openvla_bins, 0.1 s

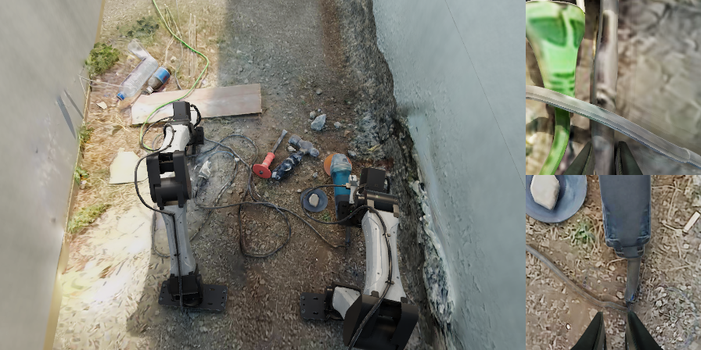R 256 126 901, 1 25 97, 100 7 -3, 15. L -269 -139 1196, -3 1 100, 100 -5 3, 15. Camera 1001, 1 -48 -88

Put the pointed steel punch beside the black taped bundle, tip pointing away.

128 128 128 128 128 128 38 128 129 125 125 127 126 0
